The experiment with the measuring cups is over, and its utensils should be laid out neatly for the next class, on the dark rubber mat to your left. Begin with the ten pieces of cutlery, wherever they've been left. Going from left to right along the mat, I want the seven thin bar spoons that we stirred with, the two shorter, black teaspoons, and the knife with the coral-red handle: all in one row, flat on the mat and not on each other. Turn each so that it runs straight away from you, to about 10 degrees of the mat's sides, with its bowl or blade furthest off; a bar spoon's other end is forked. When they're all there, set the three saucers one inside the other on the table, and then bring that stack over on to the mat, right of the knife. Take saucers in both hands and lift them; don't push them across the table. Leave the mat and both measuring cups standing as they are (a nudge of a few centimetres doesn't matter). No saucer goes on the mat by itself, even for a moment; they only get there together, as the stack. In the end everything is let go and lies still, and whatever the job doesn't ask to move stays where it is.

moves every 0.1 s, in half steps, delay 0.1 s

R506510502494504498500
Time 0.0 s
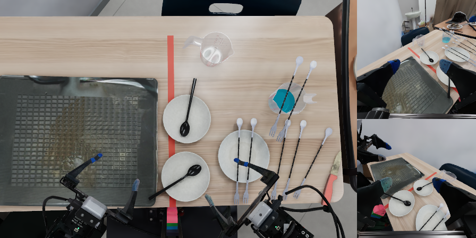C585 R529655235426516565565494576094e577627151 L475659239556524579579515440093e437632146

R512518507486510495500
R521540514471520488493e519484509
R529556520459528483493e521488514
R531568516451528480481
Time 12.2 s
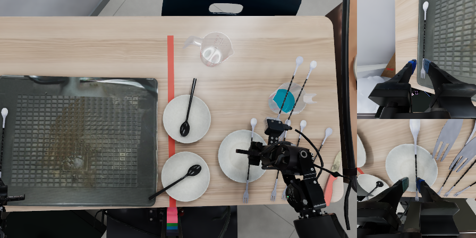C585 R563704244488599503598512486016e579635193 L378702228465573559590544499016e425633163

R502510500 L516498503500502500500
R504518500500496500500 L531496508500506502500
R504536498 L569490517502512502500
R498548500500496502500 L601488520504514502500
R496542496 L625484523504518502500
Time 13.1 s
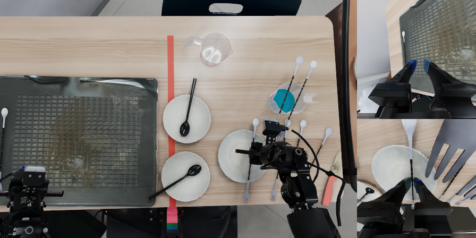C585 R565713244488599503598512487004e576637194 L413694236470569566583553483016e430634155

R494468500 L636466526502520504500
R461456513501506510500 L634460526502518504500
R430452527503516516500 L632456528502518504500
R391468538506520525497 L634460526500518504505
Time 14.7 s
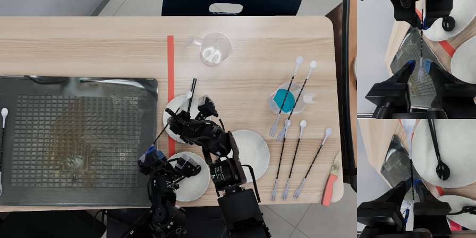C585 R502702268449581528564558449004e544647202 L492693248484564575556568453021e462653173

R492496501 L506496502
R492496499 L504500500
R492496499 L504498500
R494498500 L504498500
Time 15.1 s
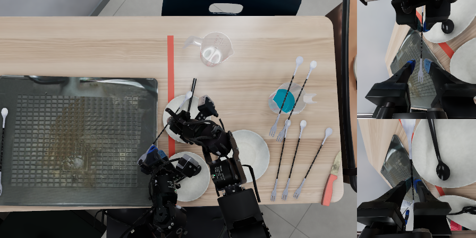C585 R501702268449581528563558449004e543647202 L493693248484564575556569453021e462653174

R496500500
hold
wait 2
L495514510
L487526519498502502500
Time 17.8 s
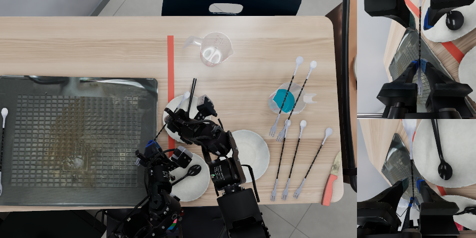C585 R500701268447580528563560450016e545647202 L489700253484565574554569451004e459653179

R555468490505500488500 L484502497500498498496
R587466490510500477500 L468502494500496494496
R614474501517500463500 L427506484499488490496
R622482503519498457500 L397508478497482488496
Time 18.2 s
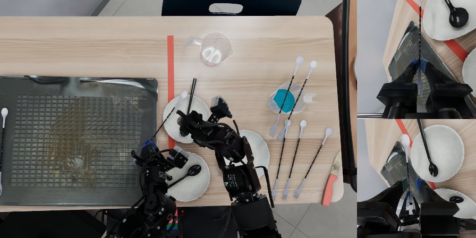C585 R516694267458584534570553453016e553647198 L484700252485566574558566453004e455652177

R628486504519498455500 L373508476499478486496
R628486504519500455500e544492469 L369504476499478484496
R628488504520500453500e535494467 L366506474499478484496
R624486503519500457500 L367504476499478484496
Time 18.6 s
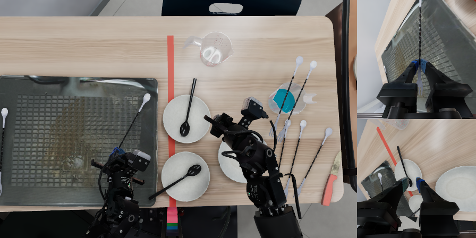C585 R542691268486588546585534460016e564645193 L459702246483569570573557461004e441647169

R630484506519500455500 L366504474499476486496
R632484506520500453500 L366504474499478486496
R622486503519500457500e522492468 L368506472497480486496
R614488503517498459500e514494471 L362508472497478488496
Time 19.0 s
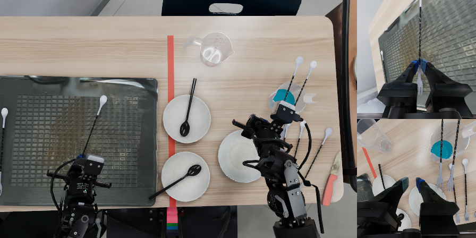C585 R570687271515578560593509465016e571643187 L430704241482573566586544474004e430638163

R580494500510500473500 L362508472497478488496
R556496498505502482500 L362508472497476486496
R528498498503500490500 L362508472497476486496
R514500497 L362508470497478486496
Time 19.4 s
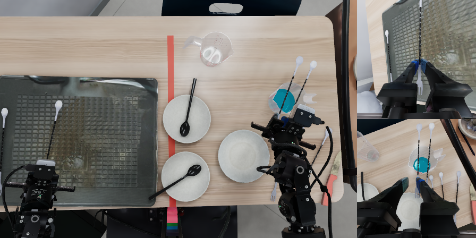C585 R578686271523574563594501465016e573642184 L405706235482576562594532487004e425633164

R506500498 L366512470497478488496
R506500498 L371512476499478490496
R506500498e490508497 L415524486499484492496
R506500498e490508497 L455536491498490498496
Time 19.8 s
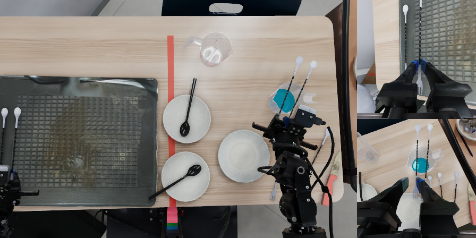C585 R580685271524573564594499466016e573642184 L384709231480578559596526498004e423633169

R498504498 L488536493
R496504498 L500530494
L500516496500498498514
L502508500500498498513
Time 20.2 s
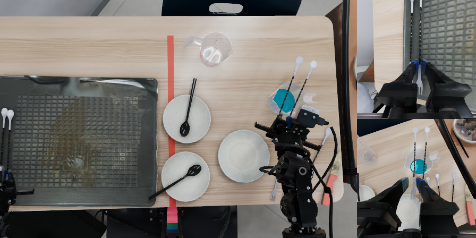C585 R580685271524573564594499465016e572642184 L383714231480578559597526499007e424636175

L502500498500500500509
L504496498
L505468492
L503444486
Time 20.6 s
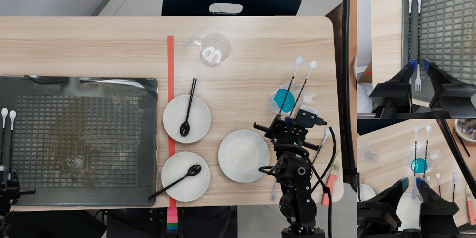C585 R580686271524573564594499465016e572643184 L385713230481579558597524499016e424634172

L501436490
Re490508497 L504446496
Re490508497 L502470496
L500488500
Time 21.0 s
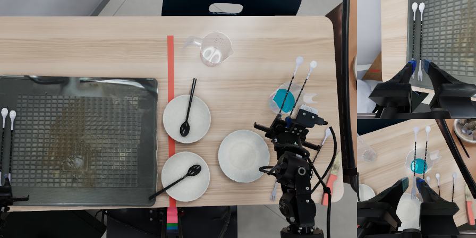C585 R580686271524573564594500465016e571643184 L385702228481578559597525498016e421628165

hold
hold
hold
hold
hold
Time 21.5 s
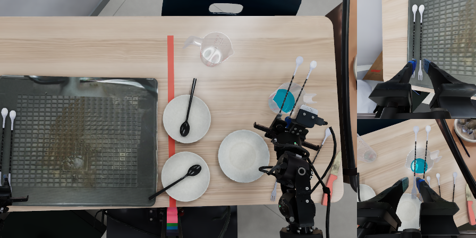C585 R580686271524573564594500465016e571643184 L385702228481578559597525498016e421628164

hold
hold
hold
R500510498
R502520498500502500500
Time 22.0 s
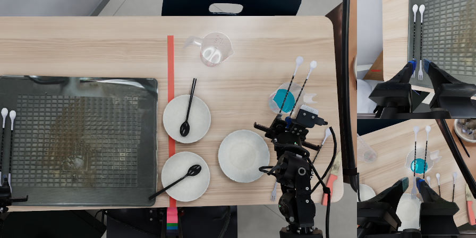C585 R580686271524573564594500465016e570644184 L385702228481578559597525498016e421628164

R502538496
R500546496500504500500
R500540496
R498532498
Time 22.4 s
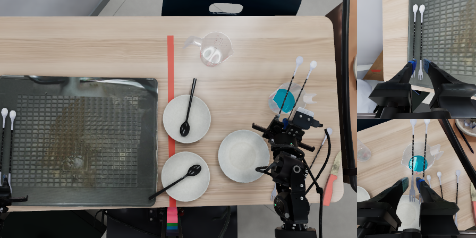C585 R581694270526573563593500462016e568645184 L385702228481578559597525498016e420628164

R500514502500502500483
R498504502500500500483
R498498504502500500491
R500498504500500500491
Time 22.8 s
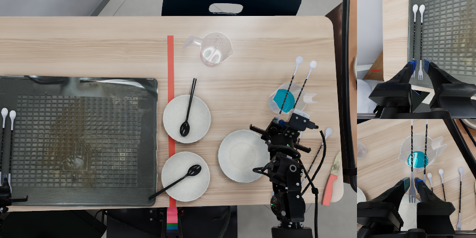C585 R580696269526574562593500462010e567646184 L385702228481578559597525498016e420628164

R500498504500500500491
R500482504 L516500507498498496500
R500464502 L529500514497494492500
R464460501503484490491 L566496535497490482500
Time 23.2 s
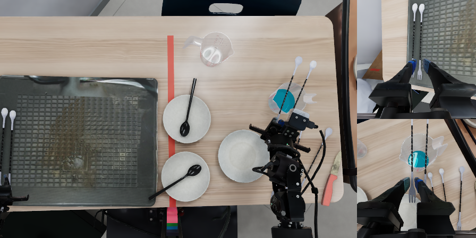C585 R579694270525575562593501462010e567645183 L387702229481580557597523500016e421629164

R432462501504470478491 L595494549494484473500
R390492496502456472491 L620492563496484468500
R374512499504450468491 L625488570496482468500
R366526496502448468491e464518501 L629492568495482465500
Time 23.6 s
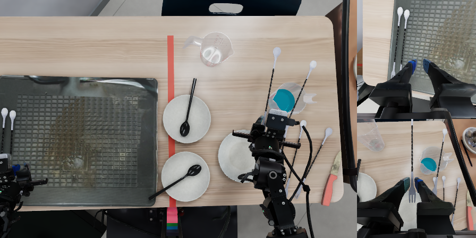C585 R558691270520567572597478493010e565646183 L409701240491587549599501516016e425635168

R364524496502448470491e459518509 L631492568497484466500
R366524496502450470491 L629492568495484465500
R368522498502450468491 L629492566493482465500
R367520502503448466491 L627490568495482465505
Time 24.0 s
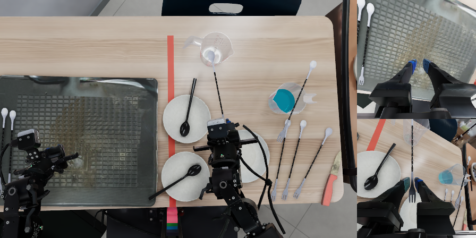C585 R534695269509563577588459522010e558649185 L431700251503590544594482530016e432642177

R368522500503448466491 L629492566495482465505
R376522499502452468491 L628494564492482467500
R384520499502454470491 L626494564492482467500
R418514502502468478491 L626492564492482467500
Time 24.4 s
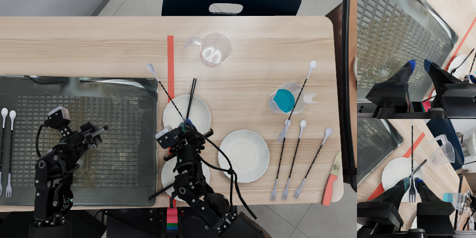C585 R508699269495561579564441549010e550650192 L456698264519589542582462544020e444648190

R448508502503480486491 L626494562492482467500
R480504502503492492491 L620494557492484469500
R494500504 L612494555492484471500
R500496504 L581494542494488479500
